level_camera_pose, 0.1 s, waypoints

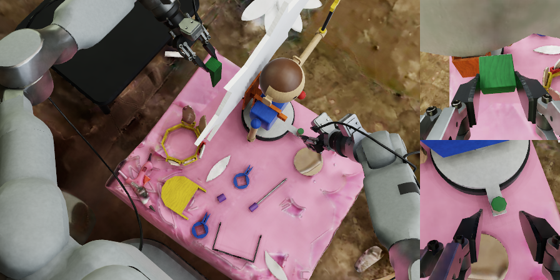R 276 1195 340, -32 87 39, 77 0 63, 41. L 1 1062 491, 56 70 -44, -62 0 -78, 34. Camera 1275, 0 97 26, 100 0 0
R569799335468587539577500563041 L500766373556570456438500422034

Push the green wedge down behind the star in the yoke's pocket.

R569799335468586539578500563040 L502767375555570454436500423000
